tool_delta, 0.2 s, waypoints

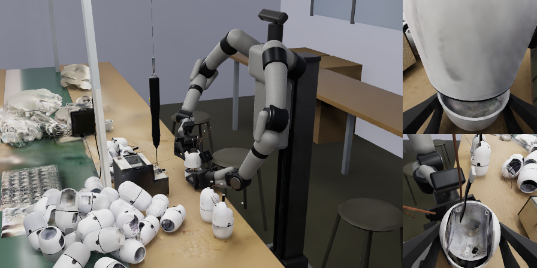R -35 746 1777, 31 36 -88, -94 -1 -34, 67. L -29 830 1772, -68 23 69, 71 0 70, 68. Camera 857, 0 34 94, 100 0 0

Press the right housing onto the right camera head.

R498500504500501499490 L501500499500500500491
